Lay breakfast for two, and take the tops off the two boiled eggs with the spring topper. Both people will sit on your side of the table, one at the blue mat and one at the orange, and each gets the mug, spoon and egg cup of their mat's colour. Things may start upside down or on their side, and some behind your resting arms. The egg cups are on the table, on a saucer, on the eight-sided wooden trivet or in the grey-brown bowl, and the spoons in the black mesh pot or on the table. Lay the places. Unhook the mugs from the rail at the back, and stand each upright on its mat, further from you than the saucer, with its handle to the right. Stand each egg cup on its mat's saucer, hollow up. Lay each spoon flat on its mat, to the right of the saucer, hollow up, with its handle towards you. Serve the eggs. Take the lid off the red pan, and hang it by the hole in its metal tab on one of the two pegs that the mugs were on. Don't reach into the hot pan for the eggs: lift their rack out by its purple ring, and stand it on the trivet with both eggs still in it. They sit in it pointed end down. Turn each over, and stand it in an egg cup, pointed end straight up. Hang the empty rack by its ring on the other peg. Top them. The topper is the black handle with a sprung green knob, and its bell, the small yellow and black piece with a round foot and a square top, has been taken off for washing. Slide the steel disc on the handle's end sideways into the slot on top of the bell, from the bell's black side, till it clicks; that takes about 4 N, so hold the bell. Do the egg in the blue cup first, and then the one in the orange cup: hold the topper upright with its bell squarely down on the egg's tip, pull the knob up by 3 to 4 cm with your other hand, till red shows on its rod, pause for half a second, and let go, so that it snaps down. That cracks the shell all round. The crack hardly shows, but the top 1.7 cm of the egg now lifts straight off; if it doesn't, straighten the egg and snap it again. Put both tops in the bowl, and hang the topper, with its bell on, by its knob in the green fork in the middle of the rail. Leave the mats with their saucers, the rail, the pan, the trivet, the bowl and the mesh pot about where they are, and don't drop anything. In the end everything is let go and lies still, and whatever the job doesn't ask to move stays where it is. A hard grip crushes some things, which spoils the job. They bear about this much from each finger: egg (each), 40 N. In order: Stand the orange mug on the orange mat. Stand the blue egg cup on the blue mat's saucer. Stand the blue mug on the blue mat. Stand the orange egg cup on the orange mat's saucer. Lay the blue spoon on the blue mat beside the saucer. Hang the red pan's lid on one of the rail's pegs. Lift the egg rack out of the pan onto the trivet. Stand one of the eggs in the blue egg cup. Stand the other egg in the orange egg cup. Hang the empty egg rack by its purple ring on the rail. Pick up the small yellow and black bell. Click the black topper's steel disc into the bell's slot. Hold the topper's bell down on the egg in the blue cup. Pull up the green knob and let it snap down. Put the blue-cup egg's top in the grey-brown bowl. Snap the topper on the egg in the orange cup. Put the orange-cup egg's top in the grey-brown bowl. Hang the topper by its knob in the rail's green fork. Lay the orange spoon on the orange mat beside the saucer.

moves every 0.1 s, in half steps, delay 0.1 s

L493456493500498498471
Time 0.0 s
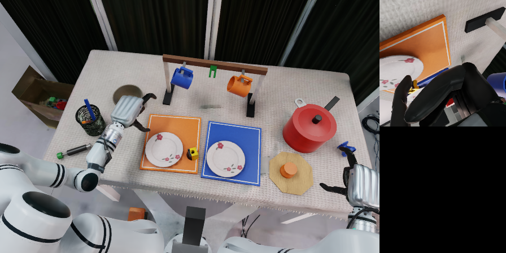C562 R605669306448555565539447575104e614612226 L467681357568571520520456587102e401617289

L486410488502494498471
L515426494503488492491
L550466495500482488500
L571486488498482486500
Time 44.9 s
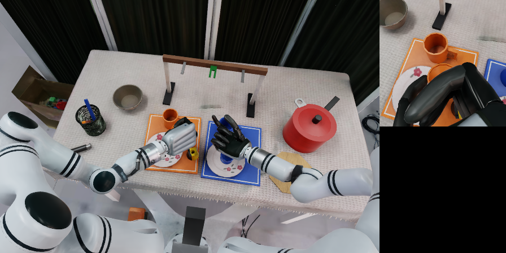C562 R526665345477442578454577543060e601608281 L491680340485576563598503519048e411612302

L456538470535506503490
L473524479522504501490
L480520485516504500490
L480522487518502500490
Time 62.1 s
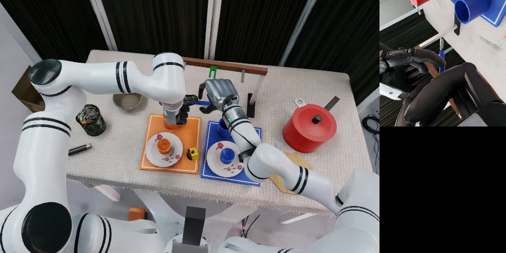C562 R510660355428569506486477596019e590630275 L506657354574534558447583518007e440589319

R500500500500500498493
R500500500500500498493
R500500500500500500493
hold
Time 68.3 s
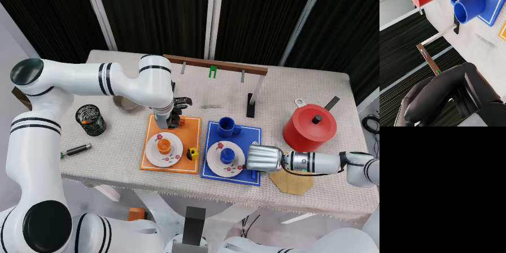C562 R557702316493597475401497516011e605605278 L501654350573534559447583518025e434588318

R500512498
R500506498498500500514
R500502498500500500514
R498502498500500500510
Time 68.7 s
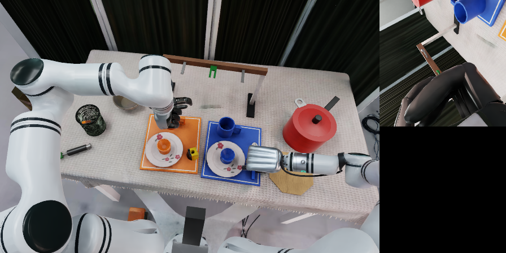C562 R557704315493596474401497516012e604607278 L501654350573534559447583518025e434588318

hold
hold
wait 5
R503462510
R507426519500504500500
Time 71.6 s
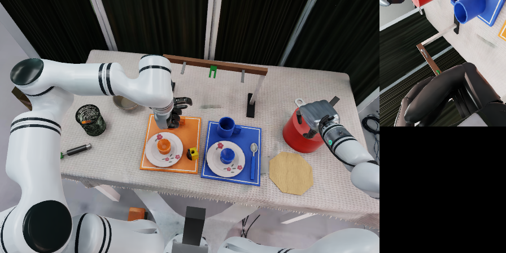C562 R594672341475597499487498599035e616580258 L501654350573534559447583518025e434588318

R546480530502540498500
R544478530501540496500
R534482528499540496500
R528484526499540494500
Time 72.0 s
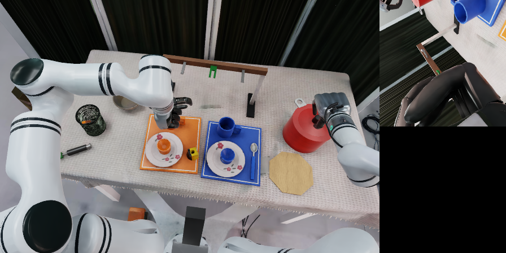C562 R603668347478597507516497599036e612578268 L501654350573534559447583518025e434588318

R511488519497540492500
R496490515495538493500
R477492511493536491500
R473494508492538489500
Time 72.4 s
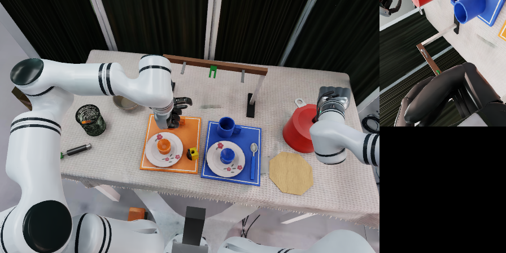C562 R605666351487599508542498591036e603580281 L501654350573534559447583518025e434588318

R465498507490538489500
R468498504491534491500
R476500501495520495500
R486506500495514497500
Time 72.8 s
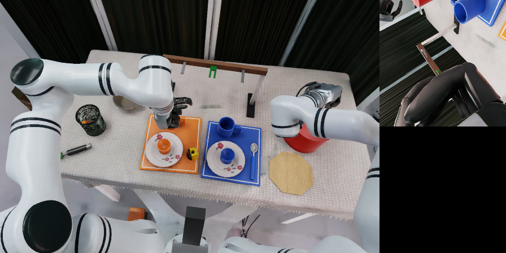C562 R599666352495600504562500578036e589585294 L501654350573534559447583518025e434588318

R490508501495514497500
R484508504497512496500
R486508502497510496500
R486508502497510496500
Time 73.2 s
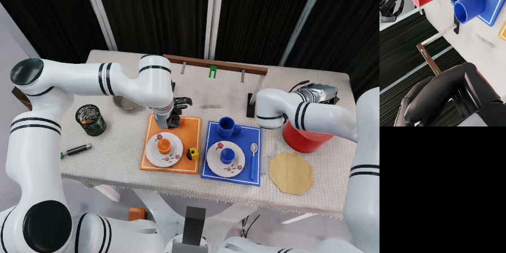C562 R597668352498600502569500572036e582589298 L501654350573534559447583518025e434588318

R488508502497512496500
R490506501498508498500
R494500501
hold
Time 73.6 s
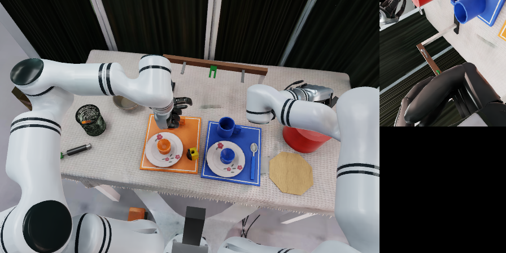C562 R596669352501600500573500568036e577592300 L501654350573534559447583518025e434588318

hold
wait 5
R530504500
R560510498
R556508496
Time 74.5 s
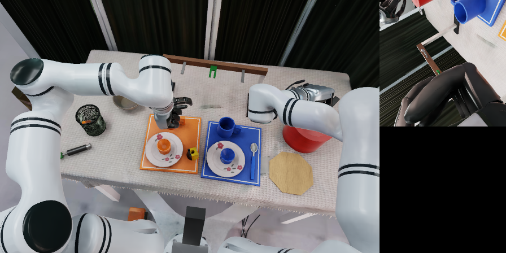C562 R599670352500600500574500568036e578592300 L501654350573534559447583518025e434588318

R540516497
R538524499500500500500
R530528496
R512530498
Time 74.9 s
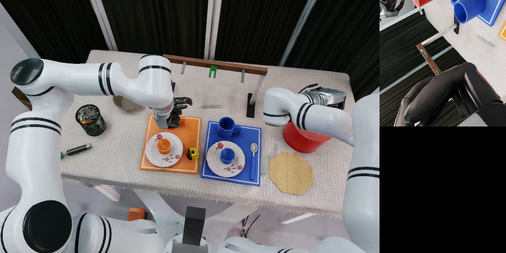C562 R608673352500600500574500567036e584593297 L501654350573534559447583518025e434588318

R500520500500498500461
R502506500500500500461
R502500502500500500482
R502502500500500500481
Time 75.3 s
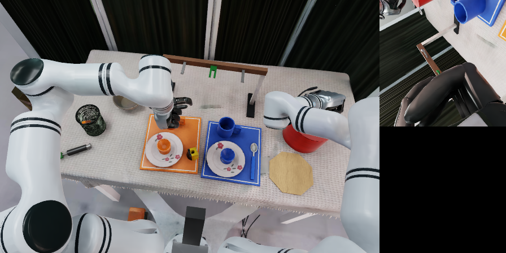C562 R608676352500600500574500567024e584595297 L501654350573534559447583518025e434588318

R500502500500500500481
R500498500500484500490
R500494500500468500490
R504494499500462500490
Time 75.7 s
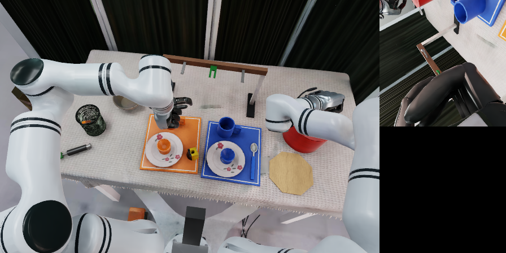C562 R608676352500600500569500572024e586594296 L501654350573534559447583518025e434588318

R506496501500460498490
R506498501500460498490
R504498501500462500490
R504498501502462500490
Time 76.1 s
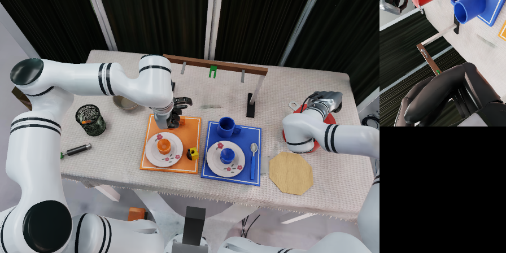C562 R608675352500600500546500589024e596589289 L501654350573534559447583518025e434588318

R504498499502462498490
R502498500500460498490
R502498502500460498490
R504498499500460498490
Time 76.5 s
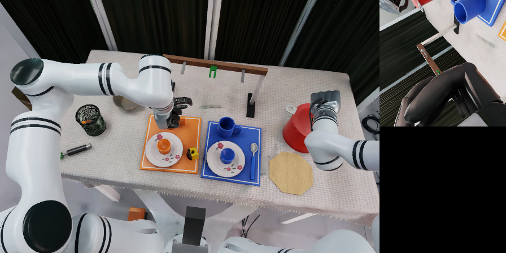C562 R608675352500600501520499598024e605585281 L501654350573534559447583518025e434588318

R502500498500460498490
R502500500500460498490
R502500500500460498490
R502496500500460498490
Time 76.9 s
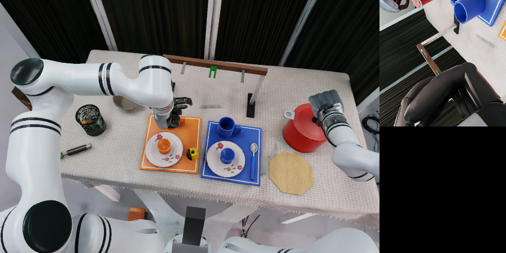C562 R608676352499600501493499600024e611583271 L501654350573534559447583518025e434588318

R502498500499460496490
R504500499499458496490
R502500500499458496490
R502504498501456492490
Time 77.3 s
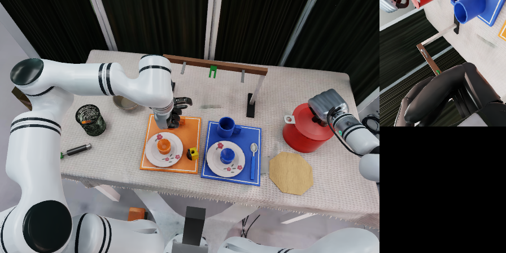C562 R608675352496600500468498595024e616585262 L501654350573534559447583518025e434588318

R502506498501452492490
R498506498501468492524
R496504499501486494524
R498500500500498500519
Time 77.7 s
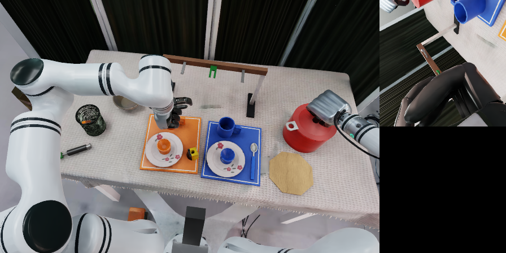C562 R609676352500600501447499585029e615585264 L501654350573534559447583518025e434588318

R500500498500500498505
hold
hold
hold
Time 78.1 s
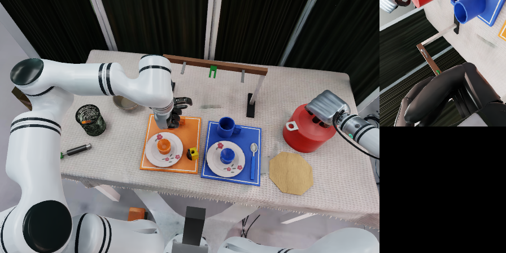C562 R608676352500600501447499585036e615585263 L501654350573534559447583518025e434588318

R505474503503514504500
R507448507505530509500
R507446509508536513500
R507460507506538513500
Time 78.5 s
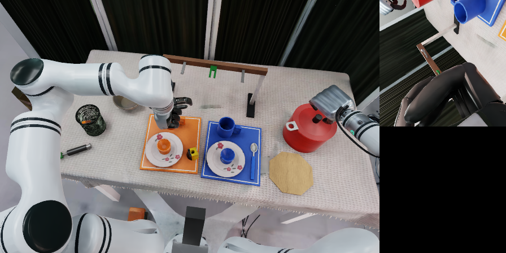C562 R609669353498600504457495590036e616582260 L501654350573534559447583518025e434588318

R505472503504538514500
R499472504504538518500
R501480504504540514500
R501482504501540508500
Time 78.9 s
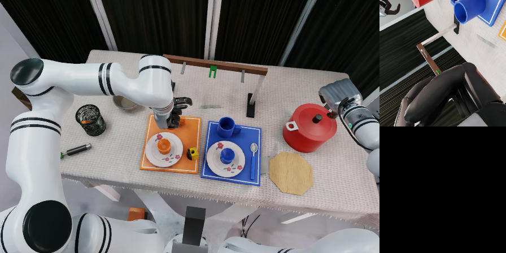C562 R611663355493599510483489598036e616581258 L501654350573534559447583518025e434588318

R498494498496538501500
R498500498493538495500
R491510495491536493500
R489514493491536493500
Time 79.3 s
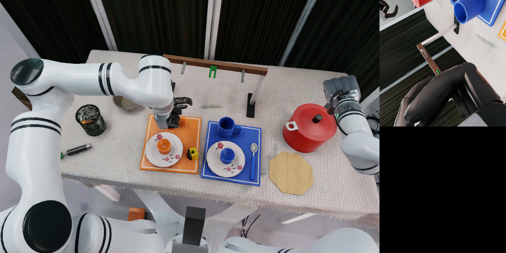C562 R611661355498600510509491599036e611577270 L501654350573534559447583518025e434588318

R489516491489536491500
R491516493489534491500e443514572
R489514493489534491500
R491514493486534488500
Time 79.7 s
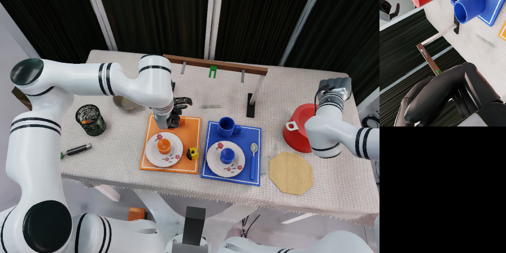C562 R610663355506600503534496594036e601580284 L501654350573534559447583518025e434588318

R487514494488534489500
R485514494489534491500
R487516492489534491500
R487518494489534491500
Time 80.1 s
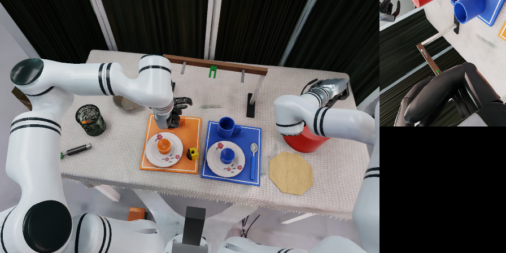C562 R609665354514599492556498583036e588586295 L501654350573534559447583518025e434588318

R489520493491524493500
R489520495494514497500
R493520495494512497500
R492518497494512497500
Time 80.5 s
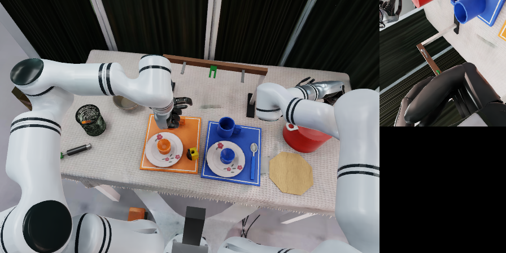C562 R609668353517597485569499572036e577593300 L501654350573534559447583518025e434588318

R489520495494510497500
R492516497496508499500
R494510497
R494504499
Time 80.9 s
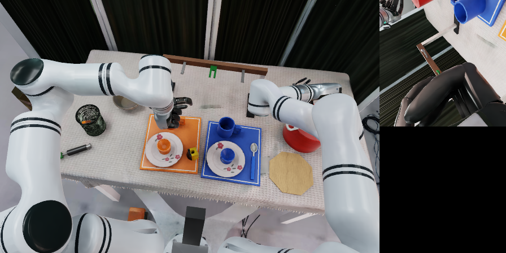C562 R608670353518597481574499567036e571598302 L501654350573534559447583518025e434588318

R494504499
R494504499
R494504499
R496504499
hold
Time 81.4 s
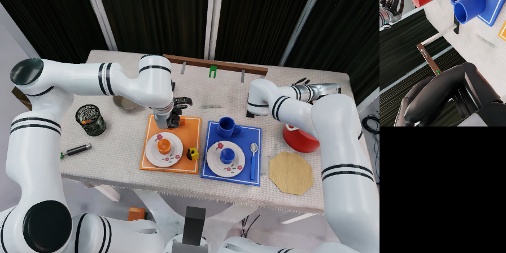C562 R608670353518597481574499567036e570598302 L501654350573534559447583518025e434588318

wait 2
R504514499
R508526499500496500500
R512528496
R512522496
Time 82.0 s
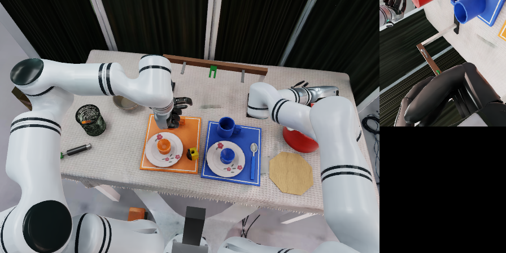C562 R608674352517597481573500568036e571600301 L501654350573534559447583518025e434588318

R506510499500500500461
R506502501500500498461
R504498501502500498482
R504498501502500500482
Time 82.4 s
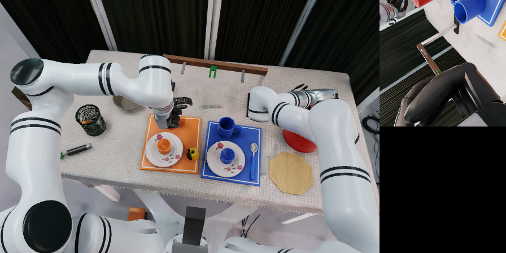C562 R609676352517597481573500568023e571602301 L501654350573534559447583518025e434588318

R502498502500500500482
R504486501
R502474500
R502464500
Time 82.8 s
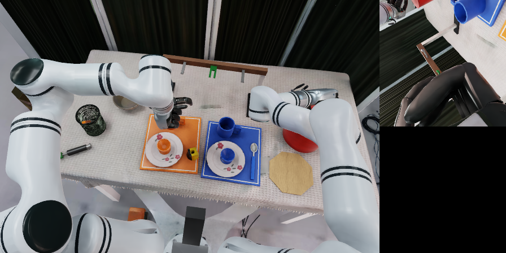C562 R609675352517597481573501568023e571601301 L501654350573534559447583518025e434588318

R502464502
R502478502
R500490502
hold
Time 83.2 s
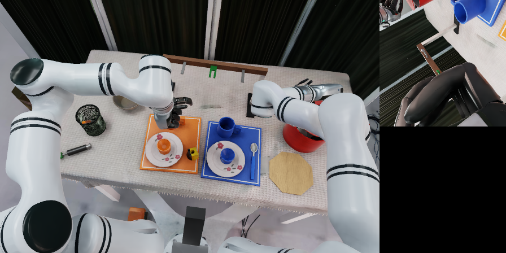C562 R609670352517597481573500568023e573597301 L501654350573534559447583518025e434588318

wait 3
R482470504509510507490
R465444511516520516490
R459452514521524519490
R461480509521524519490
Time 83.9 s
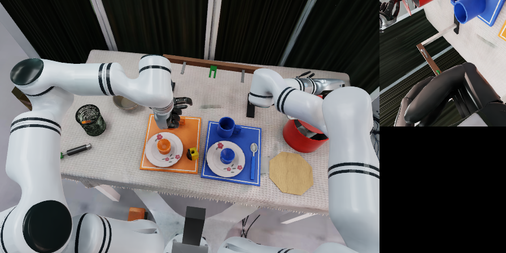C562 R604664353509599487579501562023e572593302 L501654350573534559447583518026e434588318

R460496505519524522490
R460496505519524522490
R460498505519524522490
R461496507519524520490
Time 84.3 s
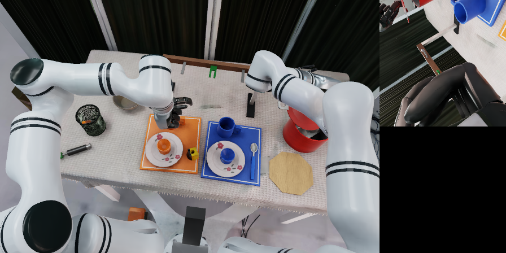C562 R596662355493600502588506547023e569590302 L501654350573534559447583518026e434588318

R461496507519524520490
R458498506519524522490
R460500505519524522490
R463496507519524520490
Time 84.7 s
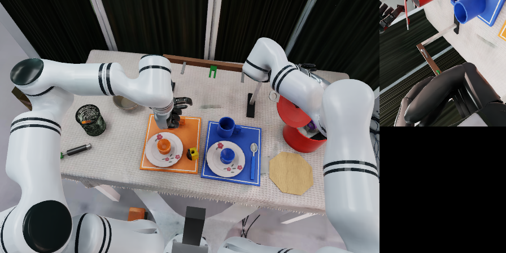C562 R588661357480596518594514533023e567589303 L501654350573534559447583518026e434588318

R462496505519524520490
R460496505519524522490
R462498505519524522490
R462502505519524522490
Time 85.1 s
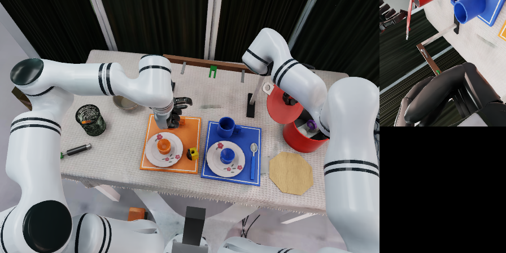C562 R580661358471588537595524519023e567588303 L501654350573534559447583518026e434588318

R464506503519524520490
R464510503519522520490
R466514503517522522490
R466514503519524522490
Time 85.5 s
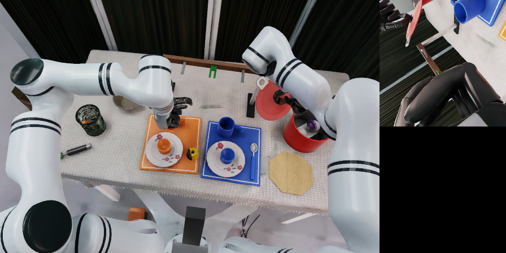C562 R572662359466577554593536507023e570588302 L501654350573534559447583518026e434588318

R466514503519524520490
R464516501517522520490
R464518499519522522490e523530493
R462520499519522522490e523534491
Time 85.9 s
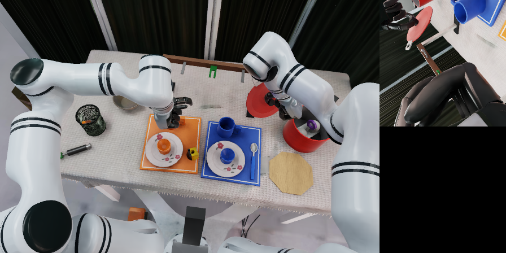C562 R565664360467562571587550497023e573591301 L501654350573534559447583518026e434588318

R466518501519522520490
R464516503519522520490
R464518503519522522490
R462518503519522522490
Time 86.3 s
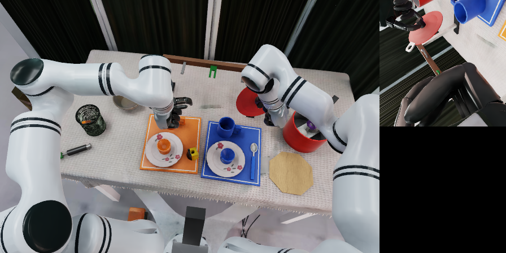C562 R557668361472547584577563490023e577597300 L501654350573534559447583518026e434588318

R462518503519522520490
R462516505521520521490
R462518505521520521490
R464520505519522520490
